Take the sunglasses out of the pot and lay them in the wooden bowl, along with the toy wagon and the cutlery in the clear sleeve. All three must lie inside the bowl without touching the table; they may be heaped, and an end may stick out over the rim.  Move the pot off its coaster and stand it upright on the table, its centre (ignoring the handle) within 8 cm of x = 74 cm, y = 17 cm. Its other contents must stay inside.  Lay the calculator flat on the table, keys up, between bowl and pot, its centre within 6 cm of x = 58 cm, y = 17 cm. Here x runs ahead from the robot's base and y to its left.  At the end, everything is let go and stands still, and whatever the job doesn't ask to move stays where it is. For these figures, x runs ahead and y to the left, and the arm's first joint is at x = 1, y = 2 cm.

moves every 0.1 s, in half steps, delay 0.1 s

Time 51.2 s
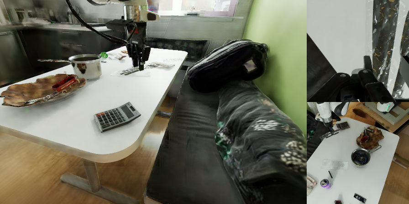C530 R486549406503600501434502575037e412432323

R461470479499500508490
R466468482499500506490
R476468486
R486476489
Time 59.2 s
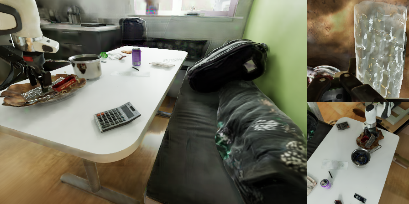C530 R381571392479597510412477542067e387414323

R502508500
R500506500
R500506500
hold
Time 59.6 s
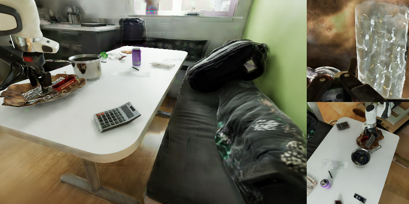C530 R381572392480598510412478543067e387414323

hold
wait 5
R498504502
R495510503
R495514505
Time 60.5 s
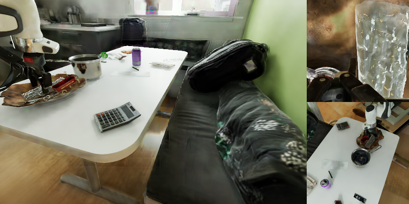C530 R381572392480598510413478543067e388415324

R495518505
R497514506500500500460
R497510504500500500460
R500506502500500502460
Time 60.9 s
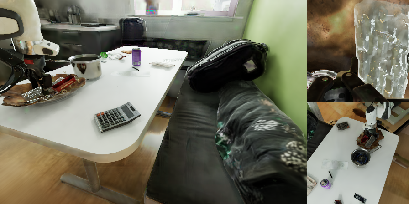C530 R381574393480598510412478543059e388416325

R498506500500500502460
R497508495498500502460
R495508493498500502460
R495508493498500502460
